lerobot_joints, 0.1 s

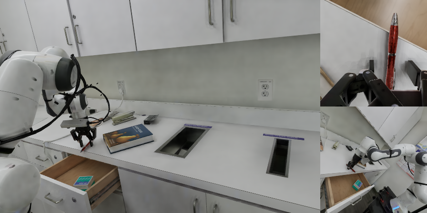R joints 11 38 26 -97 -21 130 21, 557 380 10, 0 0 -100, -41 91 0, 54. Camera -144 -560 506, 81 51 -28, 50 -86 -11
{"j1.pos": 11.4, "j2.pos": 37.6, "j3.pos": 26.3, "j4.pos": -97.4, "j5.pos": -21.0, "j6.pos": 130.4, "j7.pos": 21.3, "grip.pos": 62}

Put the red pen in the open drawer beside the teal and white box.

{"j1.pos": 11.4, "j2.pos": 37.5, "j3.pos": 26.4, "j4.pos": -97.3, "j5.pos": -20.8, "j6.pos": 129.7, "j7.pos": 21.2, "grip.pos": 15}
